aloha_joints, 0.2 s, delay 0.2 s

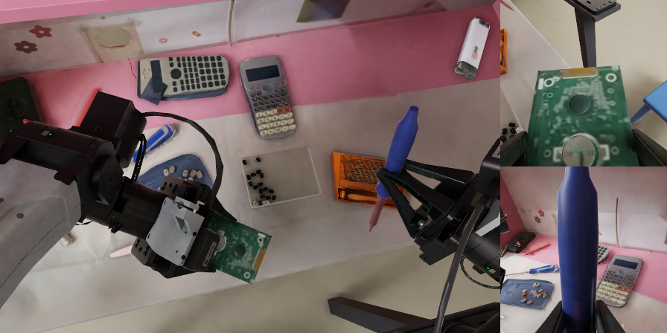R joints 19 35 21 1 -15 8, 258 -178 216, 81 55 -20, 52 -84 -18, 20. L joints -27 112 78 -64 59 105, 232 31 115, -45 -74 -51, -82 56 -9, 66. Camera 203 42 582, 24 -16 -96, -21 -97 10
[-0.469, 1.946, 1.357, -1.112, 1.032, 1.826, 0.67, 0.327, 0.610, 0.375, 0.021, -0.265, 0.132, 0.20]

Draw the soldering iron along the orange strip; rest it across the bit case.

[-0.469, 1.946, 1.357, -1.112, 1.032, 1.826, 0.25, 0.657, 0.621, 0.256, 0.442, -0.094, 0.147, 0.00]
